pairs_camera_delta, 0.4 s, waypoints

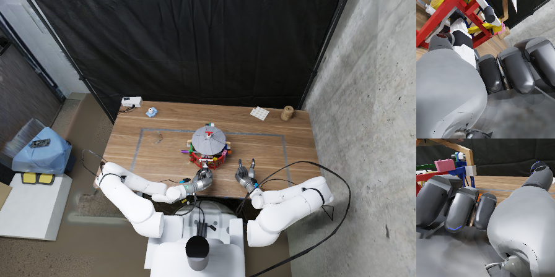R 234 135 1385, -7 -100 7, 71 -10 -70, 83, tips -84 -117 230, -81 -216 229, -31 -138 134, -12 -143 127, 7 -146 125. L -20 193 1359, 6 -75 65, 100 5 -3, 34, tips -53 149 220, -54 195 221, -18 147 127, 0 153 117, 17 159 112. Camera 1378, 1 -51 -86

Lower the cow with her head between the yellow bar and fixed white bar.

R: position x=+0 y=+0 z=+0 grip=+2 thumb thumb_x=+0 thumb_y=-1 thumb_z=+0 index index_x=+0 index_y=+0 index_z=+0 little little_x=+0 little_y=+0 little_z=+0 | L: position x=-5 y=+12 z=+18 rotation rx=-0.1 ry=-0.2 rz=+0.0 grip=-34 thumb thumb_x=+0 thumb_y=-1 thumb_z=+0 index index_x=+0 index_y=-1 index_z=+0 ring ring_x=+0 ring_y=+0 ring_z=+0
